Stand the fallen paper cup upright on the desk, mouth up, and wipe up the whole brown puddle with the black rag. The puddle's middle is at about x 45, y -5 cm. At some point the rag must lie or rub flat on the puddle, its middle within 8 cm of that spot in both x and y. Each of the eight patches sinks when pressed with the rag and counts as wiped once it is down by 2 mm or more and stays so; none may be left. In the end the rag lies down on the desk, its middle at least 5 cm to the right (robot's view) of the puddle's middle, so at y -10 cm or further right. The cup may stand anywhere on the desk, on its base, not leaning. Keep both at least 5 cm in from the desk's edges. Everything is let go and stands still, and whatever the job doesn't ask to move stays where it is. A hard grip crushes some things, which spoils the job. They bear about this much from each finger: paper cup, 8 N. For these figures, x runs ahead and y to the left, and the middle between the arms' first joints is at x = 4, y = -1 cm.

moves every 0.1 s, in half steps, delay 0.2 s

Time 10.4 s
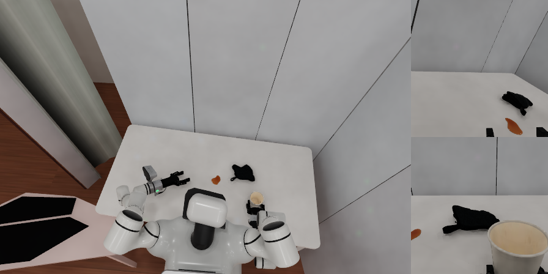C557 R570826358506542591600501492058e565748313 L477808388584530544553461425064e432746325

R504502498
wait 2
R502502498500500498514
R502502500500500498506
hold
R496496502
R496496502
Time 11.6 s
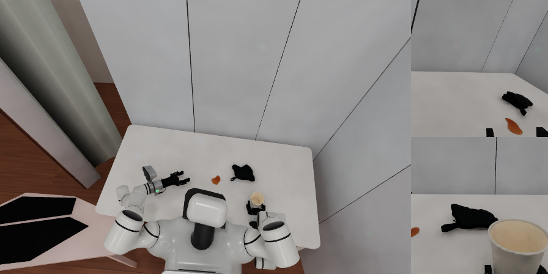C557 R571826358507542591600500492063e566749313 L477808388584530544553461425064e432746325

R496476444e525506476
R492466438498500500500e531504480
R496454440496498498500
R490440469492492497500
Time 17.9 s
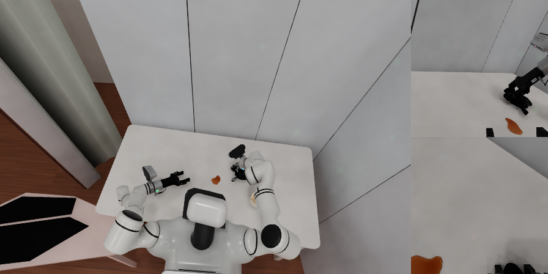C557 R547825411479590539580493560034e551710346 L477808388584530544553461425064e432746325

R498498502500500500494
R498498500500500500504
hold
hold
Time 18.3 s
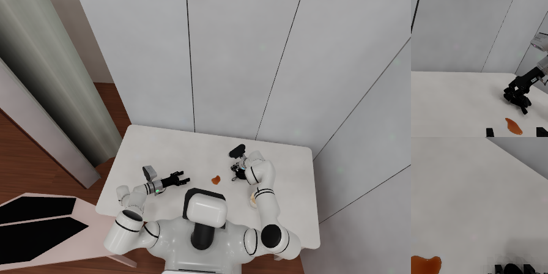C557 R547825411479590539580493560034e551710346 L477808388584530544553461425064e432746325

hold
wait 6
R488500495500500500506
R473500488
R453500479
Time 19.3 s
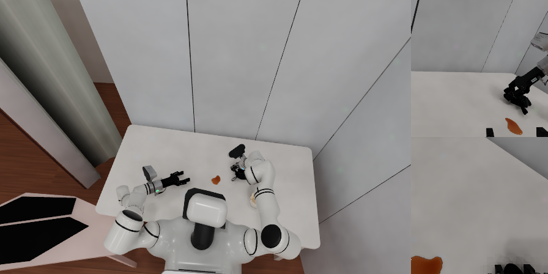C557 R546825411479590539580493560034e550709346 L477808388584530544553461425064e432746325

R440500472
R442500474
R444500478
R440500478
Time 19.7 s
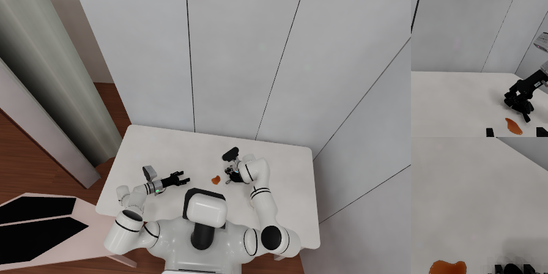C557 R536825406478590539580493560034e544705346 L477808388584530544553461425064e432746325

R440500478
R439500488
R433502494
R440502496
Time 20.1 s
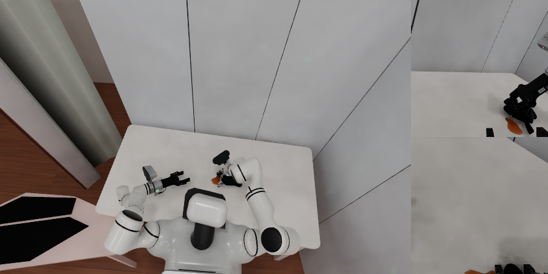C557 R525825402479590539581494559034e537703344 L477808388584530544553461425064e432746325

R440502496
R436502498
R448502495502492498500e475510486
R483504483500492498500e508492505
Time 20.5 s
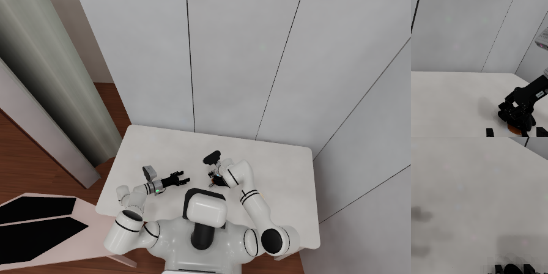C557 R513825402479590539582494557034e529704341 L477808388584530544553461425064e432746325

R517502485
R554498495
R574498497
R574498503500510500500
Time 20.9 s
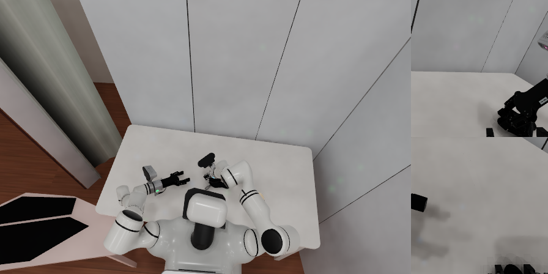C557 R508825399478590538578493562034e529703341 L477808388584530544553461425064e432746325

R546498495500508502500
R531500484
R487500487
R441500492
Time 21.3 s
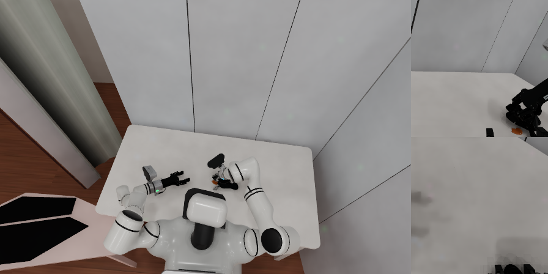C557 R521825397479590539579492560034e534701344 L477808388584530544553461425064e432746325

R420498495
R430500497
R460502499e500502500
R506500494
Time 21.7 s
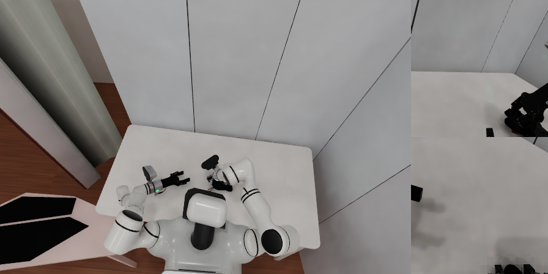C557 R510825396478590539580494559034e530700342 L477808388584530544553461425064e432746325

R535502486
R541500483
R553500489
R558502494e527498514
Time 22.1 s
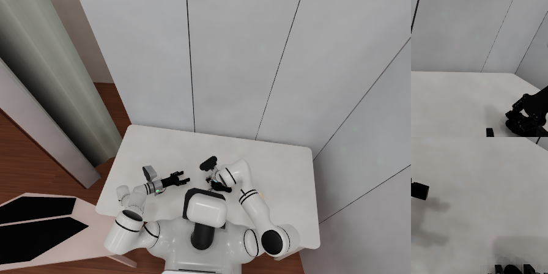C557 R511825394479590539580493560034e527700341 L477808388584530544553461425064e432746325

R557502506e550496523
R563498518
R559498520
R546498523
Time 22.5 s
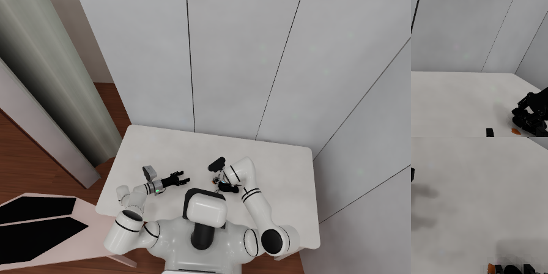C557 R522825393478590539579493560034e532700343 L477808388584530544553461425064e432746325

R538500526
R536500524
R531500518
R525500514
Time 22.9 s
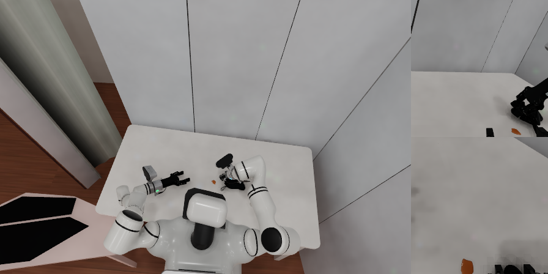C557 R531825398478590539580493560034e541700346 L477808388584530544553461425064e432746325

R519502511
R515502509
R515500509
R515500509
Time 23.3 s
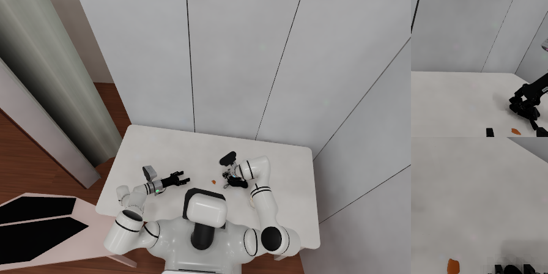C557 R534825401479590539580493560034e545701347 L477808388584530544553461425064e432746325

R514500507
R512502507
R510502505
R506502502
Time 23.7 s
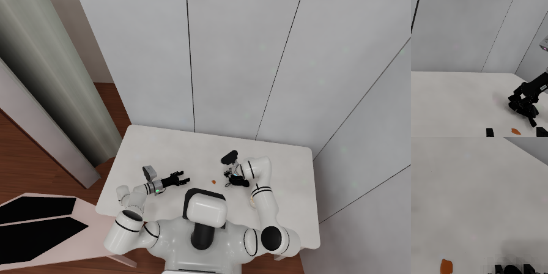C557 R536824403479590539580493560034e546702347 L477808388584530544553461425064e432746325

R504502498
hold
hold
hold
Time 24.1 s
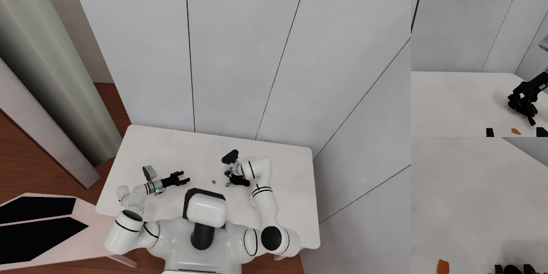C557 R537825403479590539580493560034e547702347 L477808388584530544553461425064e432746325

hold
hold
hold
hold
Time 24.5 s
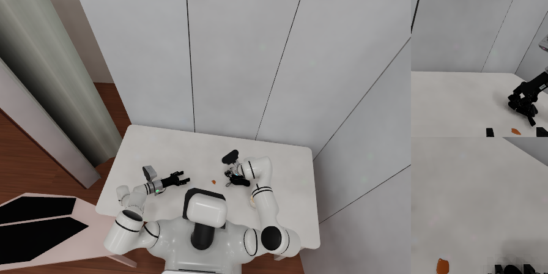C557 R537825403479590539580493560034e547702347 L477808388584530544553461425064e432746325

hold
R488500495
R473500488
R446500477
R434500472
R440500474
R438502476
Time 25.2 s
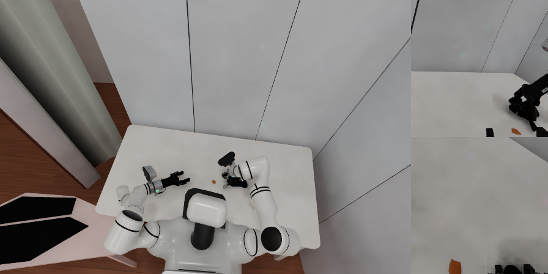C557 R531825400479590539580492560034e543701346 L477808388584530544553461425064e432746325

R430504476
R436504478
R435502486
R430502495
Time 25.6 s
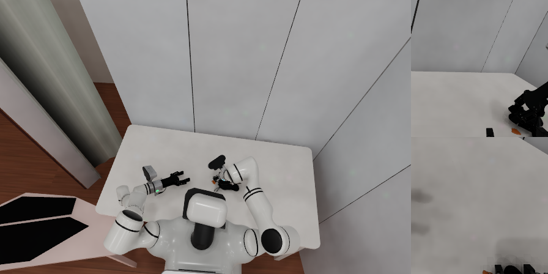C557 R519825396479589539580493559034e533700344 L477808388584530544553461425064e432746325

R438500500
R457502491
R461502480
R494500474
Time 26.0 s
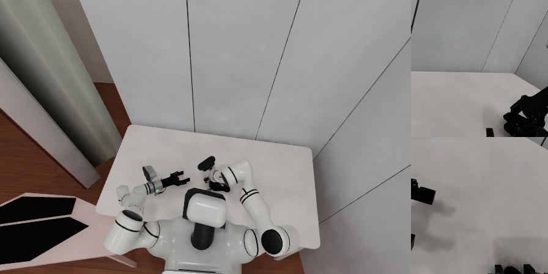C557 R507825394479590539580493560034e528701341 L477808388584530544553461425064e432746325

R538500473
R561500486e512494507
R556500496e540494524
R559500506
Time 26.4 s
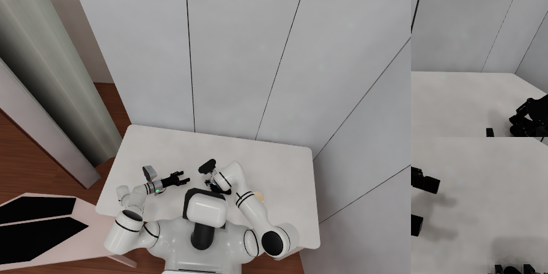C557 R510826390479590539579492561034e523701338 L477808388584530544553461425064e432746325

R555498518
R556498528
R556496528
R548498523
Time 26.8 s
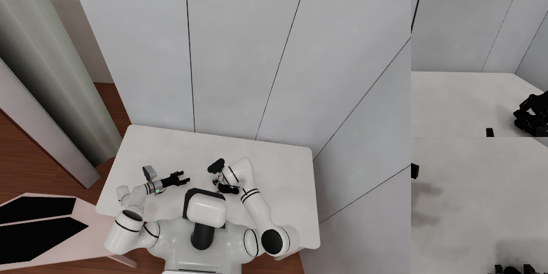C557 R521825392479590539579493561034e531700343 L477808388584530544553461425064e432746325

R537498522
R533498522
R527500516
R521500513
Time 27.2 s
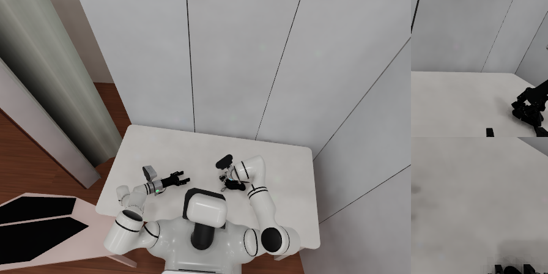C557 R530825397479590539580493560034e541700346 L477808388584530544553461425064e432746325

R517500509
R510498507
R508498507
R508498507
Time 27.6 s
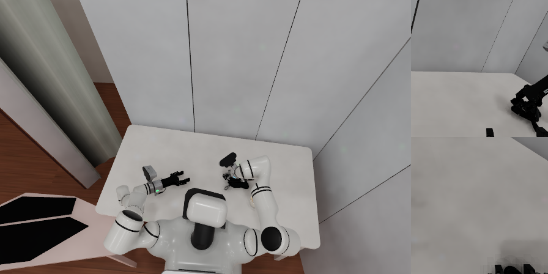C557 R535825399479590539580493560034e546700347 L477808388584530544553461425064e432746325

R508500507
R510500507
R508500505
R504500502
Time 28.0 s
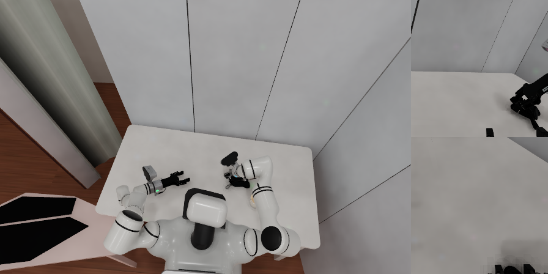C557 R537825401479590539580493560034e547701347 L477808388584530544553461425064e432746325

hold
R498498502
hold
hold
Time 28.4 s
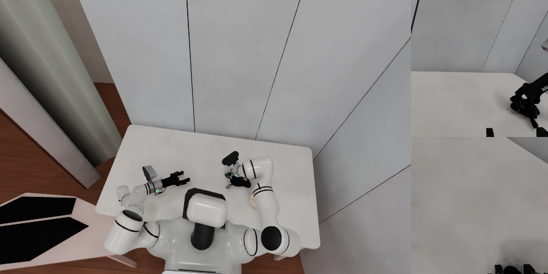C557 R538825401479590539580493560034e548701347 L477808388584530544553461425064e432746325

hold
hold
hold
hold
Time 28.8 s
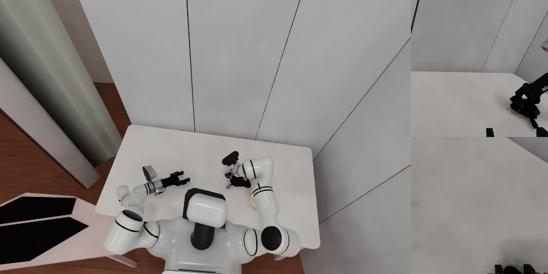C557 R538825401479590539580493560034e548701347 L477808388584530544553461425064e432746325

hold
hold
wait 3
R500500500500500500530
R500500498500500500530
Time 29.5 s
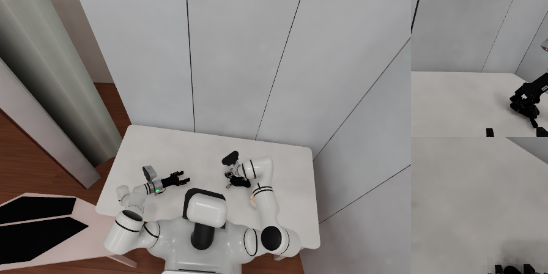C557 R537825401479590539580493560034e548701347 L477808388584530544553461425064e432746325

R500502498500500500520
hold
hold
hold
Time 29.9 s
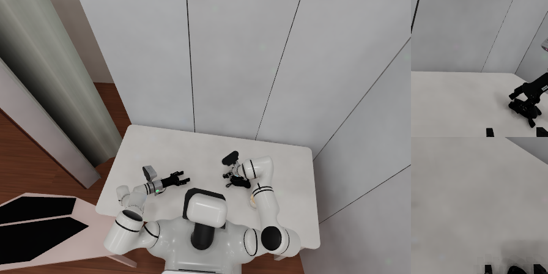C557 R537824401479590539580493560063e548701347 L477808388584530544553461425064e432746325

hold
R503486492
R507472488
R513440483
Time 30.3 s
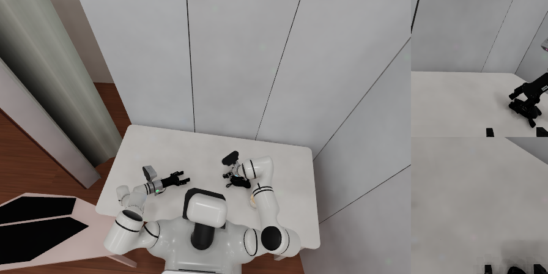C557 R537825401479590539580493560063e548701347 L477808388584530544553461425064e432746325

R517418477
R515428487
R510446497
R504472498
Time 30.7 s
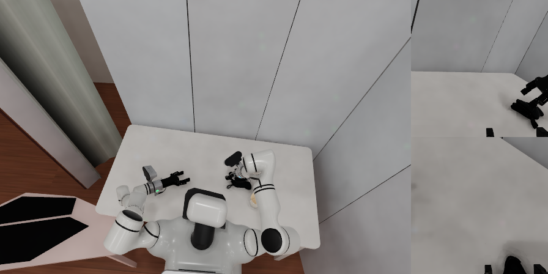C557 R540814395479590538580493560063e547689348 L477808388584530544553461425064e432746325

R502488504
R502496504
R502498504
R502498502
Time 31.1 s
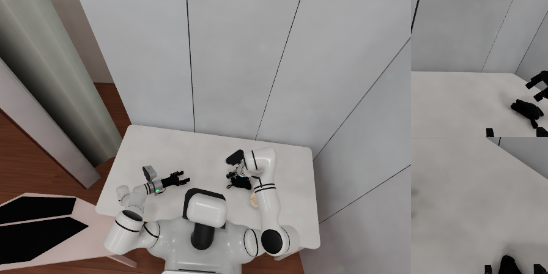C557 R541809394479590539580493560063e546684347 L477808388584530544553461425064e432746325

hold
hold
hold
hold
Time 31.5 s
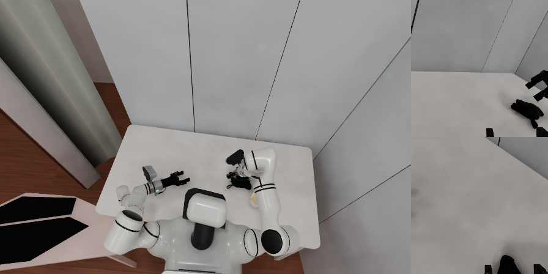C557 R541809394479590539580493560063e546684347 L477808388584530544553461425064e432746325

hold
hold
hold
hold
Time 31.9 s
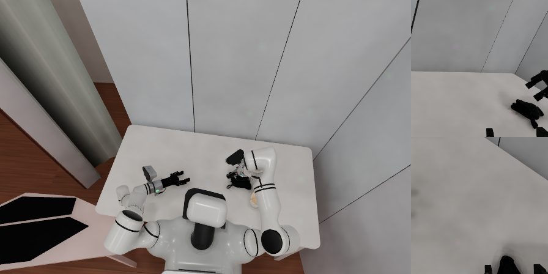C557 R541809394479590539580493560063e546684347 L477808388584530544553461425064e432746325

hold
hold
hold
hold
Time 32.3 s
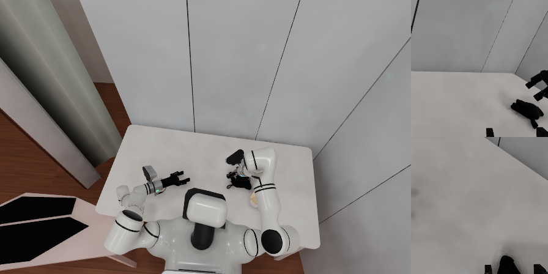C557 R541809394479590539580493560063e546684347 L477808388584530544553461425064e432746325

hold
hold
hold
hold
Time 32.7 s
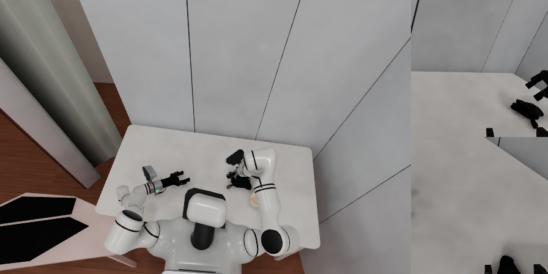C557 R541809394479590539580493560063e546684347 L477808388584530544553461425064e432746325

done
